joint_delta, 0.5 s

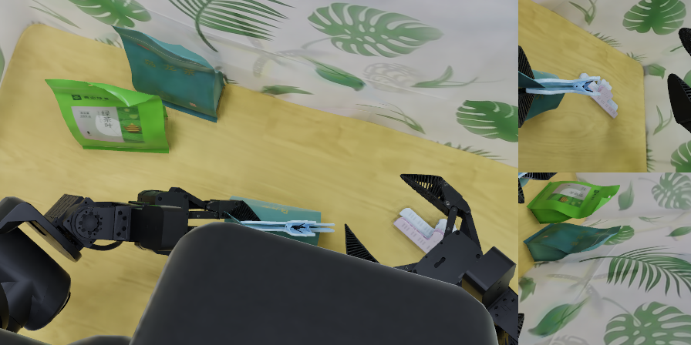R joints 36 -16 2 -121 1 0 48, 288 -57 268, 49 82 -29, 86 -51 0, 95. L joints 40 24 -4 -119 -21 -6 -49, 215 68 181, 30 -77 -56, -95 -24 -18, 3. Camera 110 25 1078, 19 6 -98, 31 -95 0

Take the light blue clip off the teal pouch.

R347462531640552351752500 L500500500500500500500497
